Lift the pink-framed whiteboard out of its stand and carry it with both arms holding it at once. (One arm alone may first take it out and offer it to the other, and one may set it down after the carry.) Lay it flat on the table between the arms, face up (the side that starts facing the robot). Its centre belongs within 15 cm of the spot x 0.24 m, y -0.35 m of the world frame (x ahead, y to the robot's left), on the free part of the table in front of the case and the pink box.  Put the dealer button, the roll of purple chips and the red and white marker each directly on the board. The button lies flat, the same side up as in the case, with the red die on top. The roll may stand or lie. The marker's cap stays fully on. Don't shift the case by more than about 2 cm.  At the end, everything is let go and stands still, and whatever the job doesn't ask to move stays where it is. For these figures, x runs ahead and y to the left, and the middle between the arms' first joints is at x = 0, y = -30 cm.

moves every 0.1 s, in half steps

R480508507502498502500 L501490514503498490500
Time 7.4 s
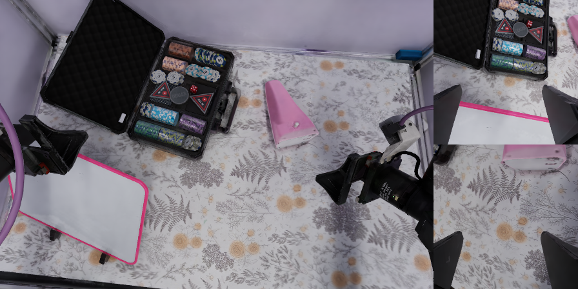C573 R558640281452562562587538530088 L431610293529545584595474481087

R461514517504494504500 L502480526505498480500
R412530530510488507494 L502454558511496455492
R371538544517484511494 L505428584520498433492
R340540542521482517490 L502396598527502414487
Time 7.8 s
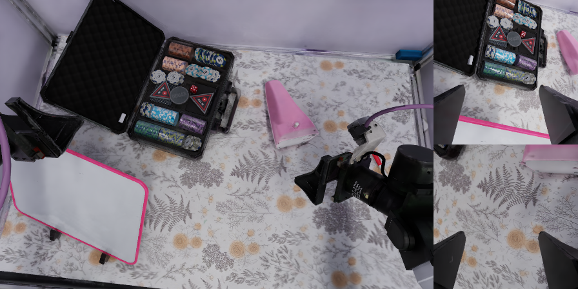C573 R545648281445561557584540537082 L429610300532541585589456487079

R328532541525484522494 L502368600534508404492
R327516527530486528491 L493350583536520399487
R327502515530488532495 L484344565534530400492
R327492491529486538491 L468358534526544406488
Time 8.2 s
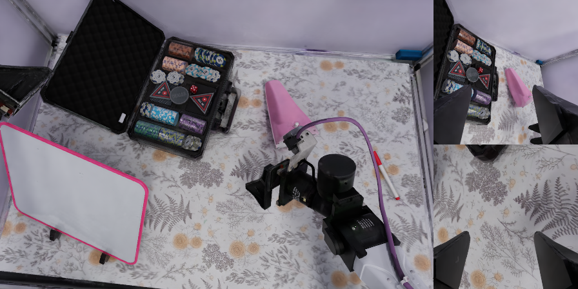C573 R518658279433553552574546549072 L423599315545514588559421483065

R328484475527486542494 L458372509518554413493
R336478450523486545491 L448408475505562428488
R341470434521484549495 L445438449494566442492
R354460415517484551492 L458460439492560464492
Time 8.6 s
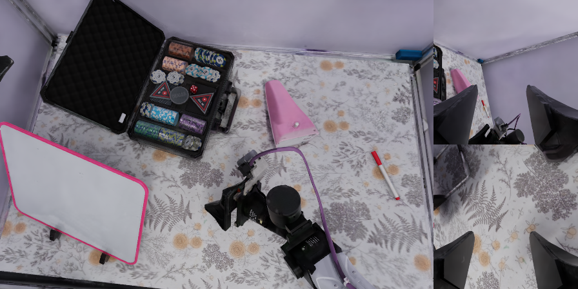C573 R493663267420540545560554559062 L409591318562492578518405476052

R363454403516482555495 L474472438491550481500
R379446392510482555492 L501474448498536494500
R390440387508482558495 L516472461502524502500
R399436422507492554495 L516474475504514506500
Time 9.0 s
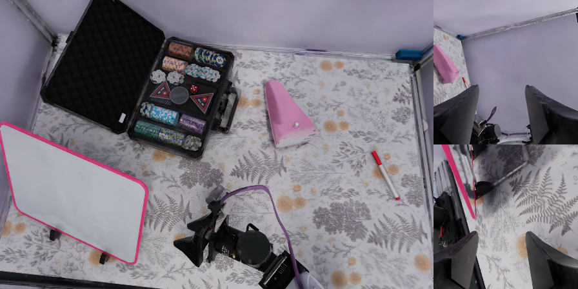C573 R475663247409525533541564565054 L406590312573490568507403478050

R401436458509500552500 L509480487504508506500
R420440501511510543500 L505482492504504504500
R432438526512514537500 L506484494
R452428533514512533500 L504488496
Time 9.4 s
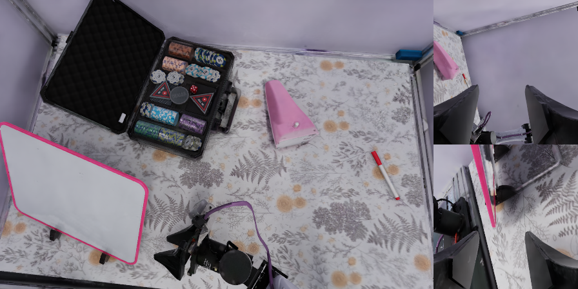C573 R465664243407515534534568565053 L407589310575490566508403477050

R468426526514510527500 L502492498
R481440515511506521500 L502494500
R483450509509504517500 L502496500
R484454507509502515500
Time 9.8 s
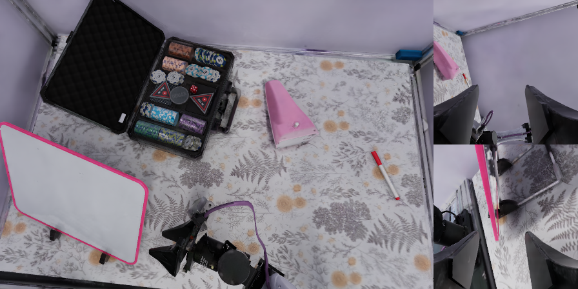C573 R464661245408510537533568566053 L407588310575490566508403476050

R484454505507500516500
R486460505507500514500
R490470503505500510500
R494484500
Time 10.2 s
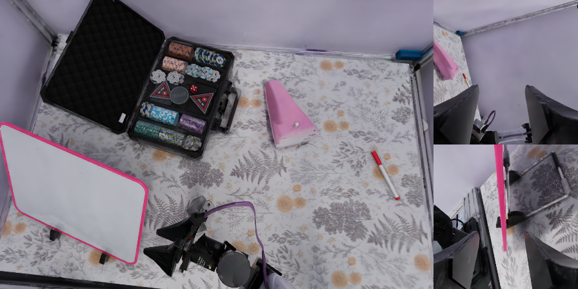C573 R462656246407503537529568568053 L407588310575490566508403476050

R498496498
hold
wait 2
R482504507502504502495
R465506512502506506495
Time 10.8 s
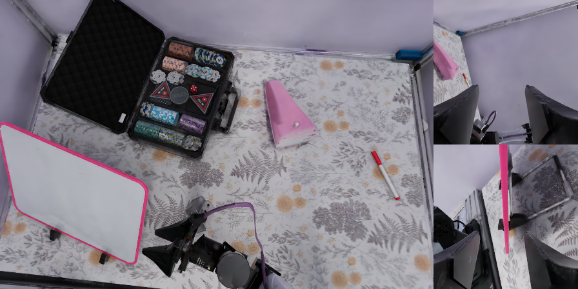C573 R461656246407502537529567568052 L407588310575490566508403476050

R438506526505508508495
R422512535503510508500
R424510539502510506490
R434506536502508504491
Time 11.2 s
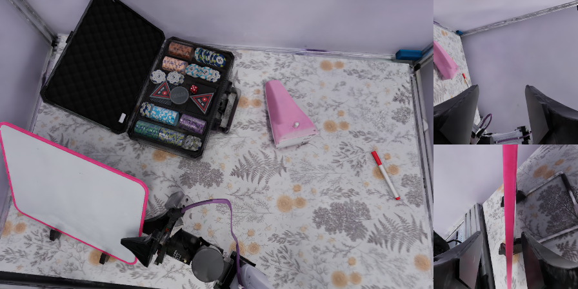C573 R449655250409496540527567569045 L407588310575490566508403477050

R460508527500506500486
R475514518498504496491
R491526509495502492494
R496532504495502490500
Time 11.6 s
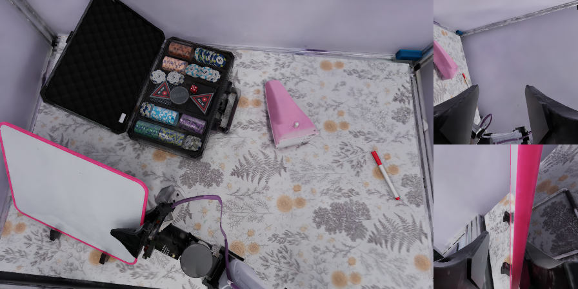C573 R444652253410491542526567570030 L407588310575490566508403477050

R498534500495500490500
R500534500495500490500
R500534500495500490500
R500534500495500490500
R500530500495500490500
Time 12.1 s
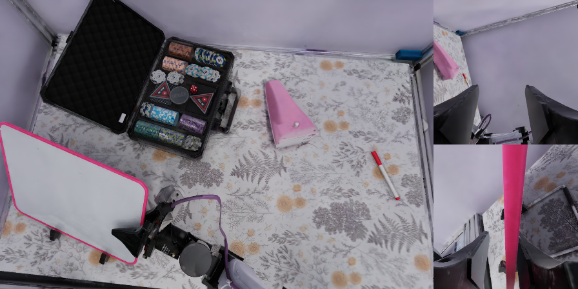C573 R444654254410493543527567569030 L407588310575490566508403476050

R500520500495500492500
R500508500
hold
R500496500
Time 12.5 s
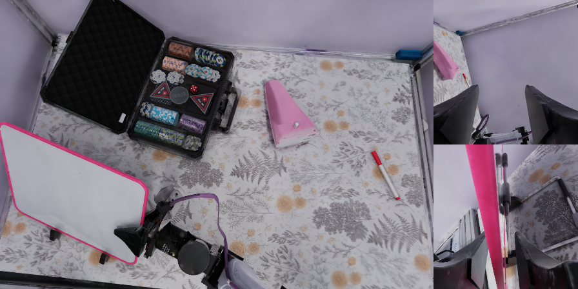C573 R444657253410497543530567568030 L407588310575490566508403476050

R500492500
R500492500
R500492500
R500492500
R500492500
R500492500
R500492500
R500492500502500502470
R500494500502500502470
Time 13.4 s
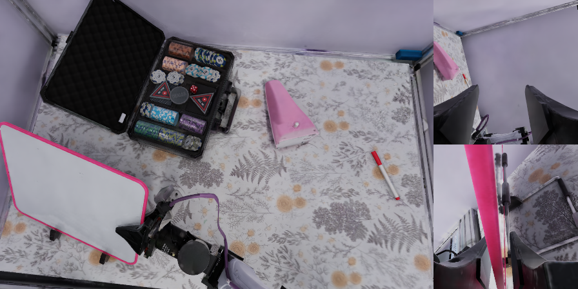C573 R444657253410498543530567568019 L407588310575490566508403476050

R500494500502500502481
R500496502
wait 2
R500492502
R500486504502500502498
R500470506504500502498
R501452508506500504498
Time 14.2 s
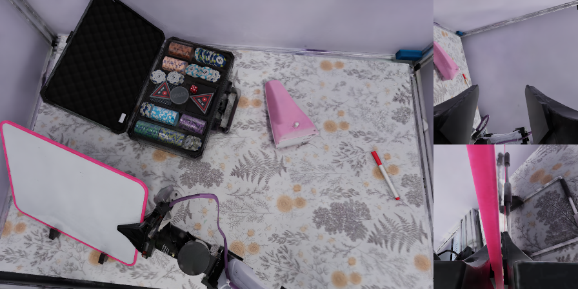C573 R444657253409497542530567568003 L407588310575490566508403476050

R501420508506500504498
R501390508506500504498
R501380508506500506498
R501374508509500509498
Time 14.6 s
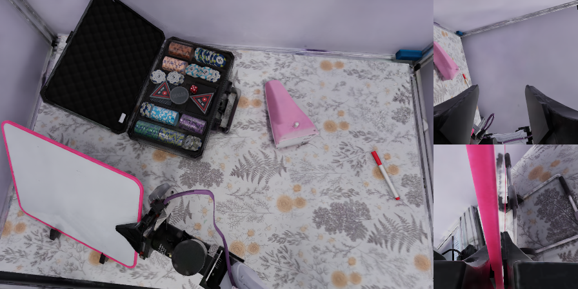C573 R444653253410505542535567565003 L407588310575490566508403476050

R499386508513498515498
R497394508515498521498
R497398508516498525498
R496400506516498525498
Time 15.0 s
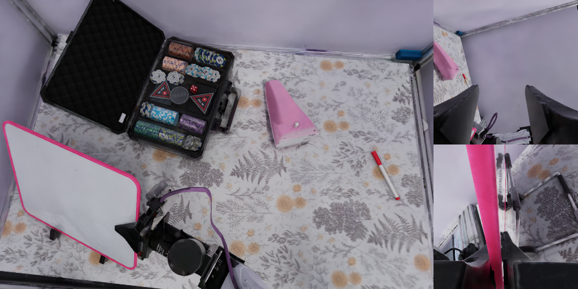C573 R444652253410509542537567564003 L407588310575490566508403476050

R496400506516498525498
R496400506516498525498
R496402506516498525498
R496410506516500525498
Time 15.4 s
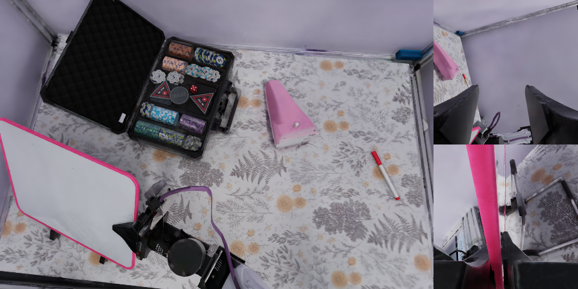C573 R444647254409505542535567566003 L407588310575490566508403476050

R496428504513500521498
R498454502511500515498
R498478500507500510498
R500494500
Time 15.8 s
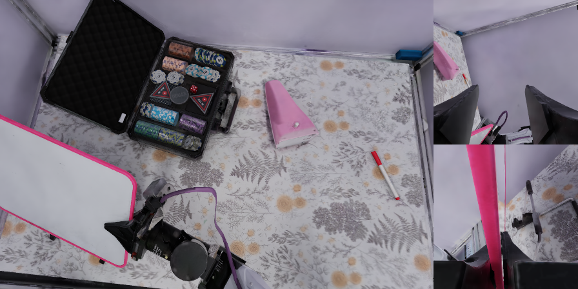C573 R443639254409496542529566569003 L407588310575490566508403476050

hold
R500508500
R500510500
R500514500
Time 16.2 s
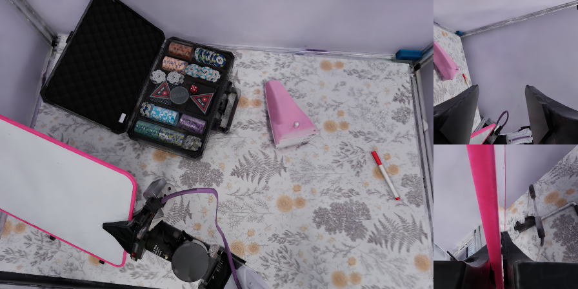C573 R443638254409494542528566570003 L407588310575490566508403476050

R500516500
R500516500
R500514500
R500514500
R500514500
R510508499490496501498
R522502499480492505498
R546490497463482512498
R566478494447476519498
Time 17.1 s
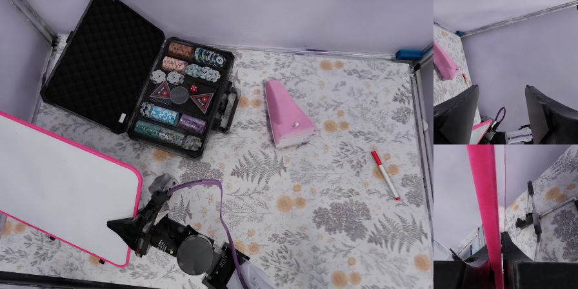C573 R446639256408496540525572565003 L407588310575490566508403476050

R589468512442472526498
R598454530442470530498
R606460557448470529498
R613476575452470527498
